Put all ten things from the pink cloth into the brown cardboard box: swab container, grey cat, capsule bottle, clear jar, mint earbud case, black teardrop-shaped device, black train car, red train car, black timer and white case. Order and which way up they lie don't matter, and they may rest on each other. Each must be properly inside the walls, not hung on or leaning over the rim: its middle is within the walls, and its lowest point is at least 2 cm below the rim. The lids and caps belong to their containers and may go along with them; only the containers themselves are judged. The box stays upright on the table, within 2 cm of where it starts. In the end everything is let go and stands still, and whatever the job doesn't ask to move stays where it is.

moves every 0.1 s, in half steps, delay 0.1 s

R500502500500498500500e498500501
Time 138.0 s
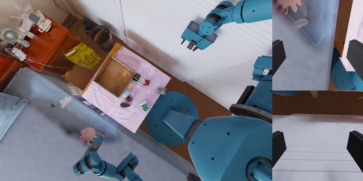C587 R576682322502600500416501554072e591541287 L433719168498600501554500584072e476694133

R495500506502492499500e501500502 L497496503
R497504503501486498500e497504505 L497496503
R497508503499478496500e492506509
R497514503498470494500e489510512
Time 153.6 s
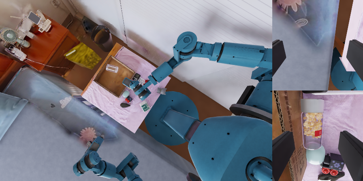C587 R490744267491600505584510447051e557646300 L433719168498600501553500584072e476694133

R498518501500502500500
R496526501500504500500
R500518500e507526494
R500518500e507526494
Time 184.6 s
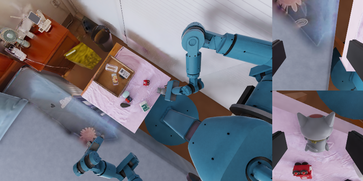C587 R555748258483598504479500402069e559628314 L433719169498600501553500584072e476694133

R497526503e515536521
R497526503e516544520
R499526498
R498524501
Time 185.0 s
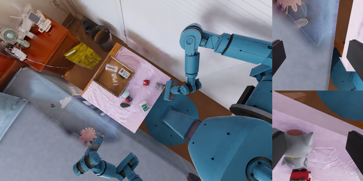C587 R554753258483599503480499402069e561634316 L433719169498600501553500584072e476694133

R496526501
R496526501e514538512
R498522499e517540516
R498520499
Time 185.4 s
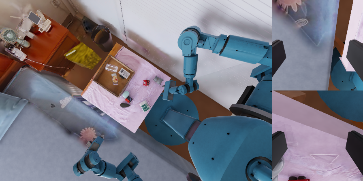C587 R553759259483599503481499402069e562639317 L433719169498600501553500584072e476694133

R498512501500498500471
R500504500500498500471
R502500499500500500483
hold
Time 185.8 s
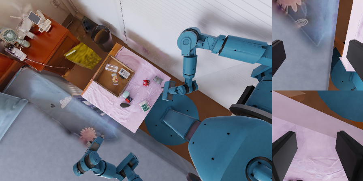C587 R553760258483599502481499402044e563642317 L433719169498600501553500584072e476694133

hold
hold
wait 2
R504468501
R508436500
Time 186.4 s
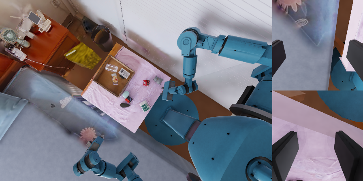C587 R554758258484599502482499402042e563639318 L433719169498600501553500584072e476694133

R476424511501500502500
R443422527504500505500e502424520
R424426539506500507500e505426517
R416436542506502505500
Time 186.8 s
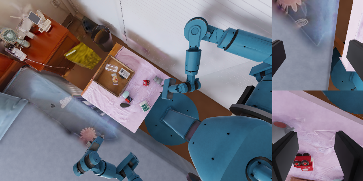C587 R545742263482598505482501402042e563625320 L433719169498600501553500584072e476694133

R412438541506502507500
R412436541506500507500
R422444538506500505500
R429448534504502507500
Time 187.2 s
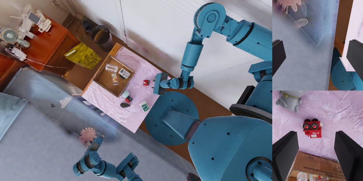C587 R527729272478597509481505402042e563611321 L433719169498600501553500584072e476694133

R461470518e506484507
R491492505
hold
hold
